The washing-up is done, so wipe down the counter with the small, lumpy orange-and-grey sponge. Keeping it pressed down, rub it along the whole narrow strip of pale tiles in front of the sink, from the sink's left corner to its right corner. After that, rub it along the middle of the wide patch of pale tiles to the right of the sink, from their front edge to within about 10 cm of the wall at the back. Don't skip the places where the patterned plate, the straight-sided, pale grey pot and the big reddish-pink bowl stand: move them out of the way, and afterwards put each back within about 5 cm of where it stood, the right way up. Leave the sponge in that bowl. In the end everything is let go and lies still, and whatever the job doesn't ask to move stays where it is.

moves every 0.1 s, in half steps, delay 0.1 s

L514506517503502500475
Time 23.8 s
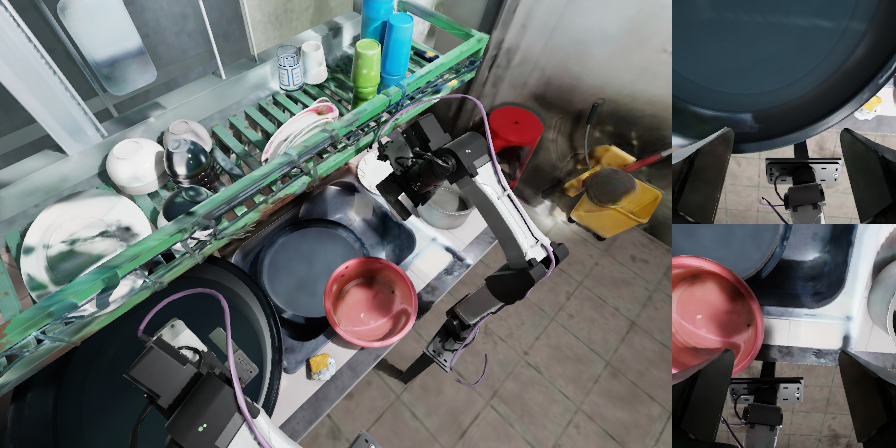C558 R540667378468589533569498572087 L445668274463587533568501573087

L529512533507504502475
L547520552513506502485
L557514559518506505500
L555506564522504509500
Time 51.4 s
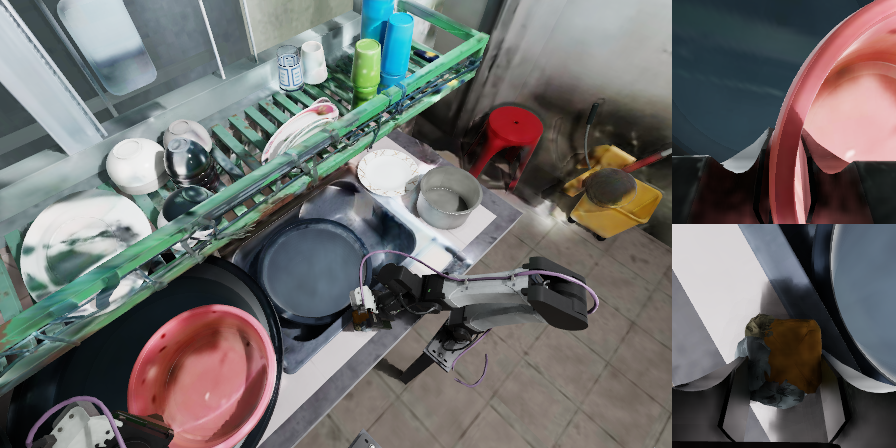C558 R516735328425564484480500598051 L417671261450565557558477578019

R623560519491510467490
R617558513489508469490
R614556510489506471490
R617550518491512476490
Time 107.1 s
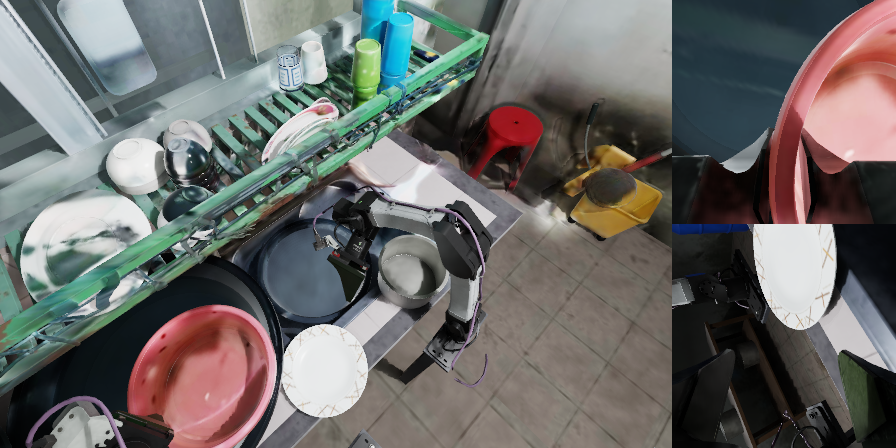C558 R505708335452553430512583554086 L417671261450565557558477578019

R494478575545524521500
R506482585548526518500
R515484591549526517500
R511498572539520512500
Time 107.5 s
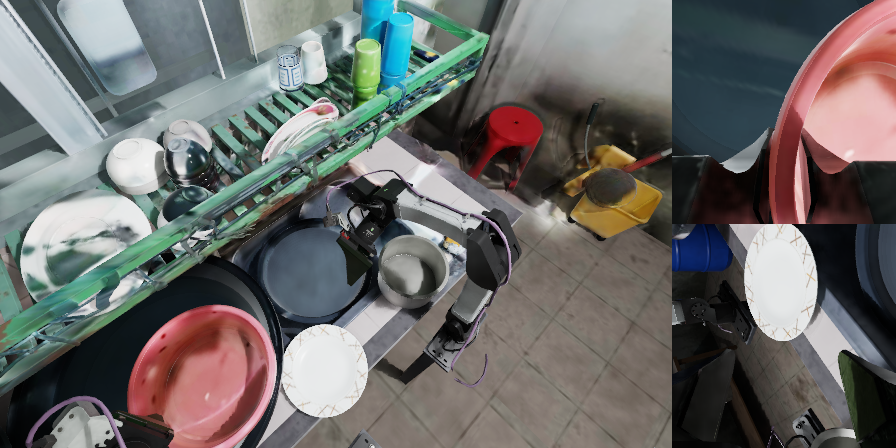C558 R506698345437557447511574567086 L417671261450565557558477578019

R519504573537518509500
R525508578537518509500
R529506583537520509500
R537504586541518511500
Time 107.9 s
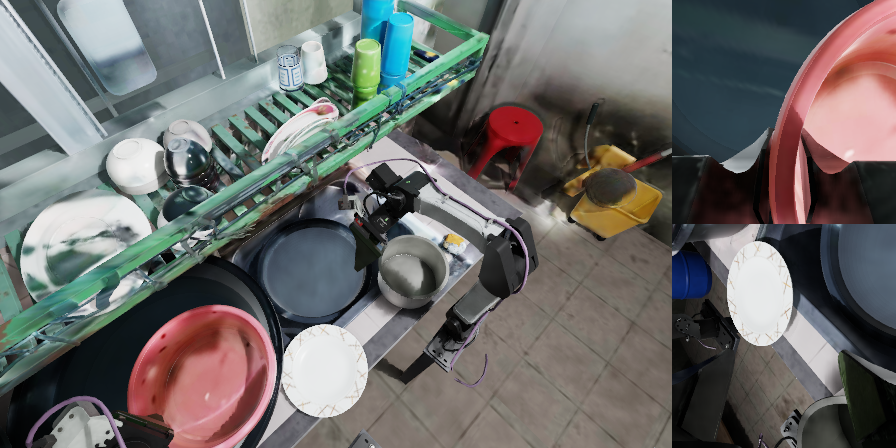C558 R512694354429560462517566573086 L417671261450565557558477578019

R543506586542516510500
R549510589541516508500
R535514572535510505500
R539518567532508505500
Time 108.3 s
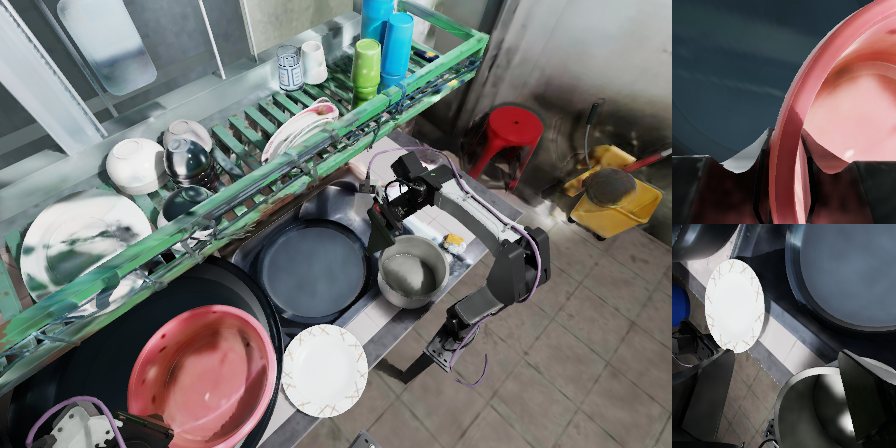C558 R520691365423560479523558578086 L417671261450565557558477578019

R546518569531510504500
R559518576532514505500
R544516561528508504500
R544516555527506505500
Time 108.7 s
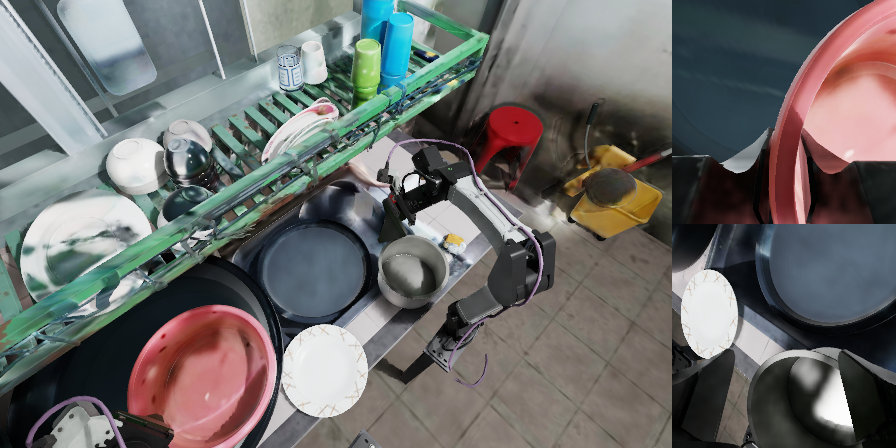C558 R529691374420560492530551581086 L417671261450565557558477578019

R548516556527506505500
R559516565527510508500
R547516552522506506500
R545518548522504506500
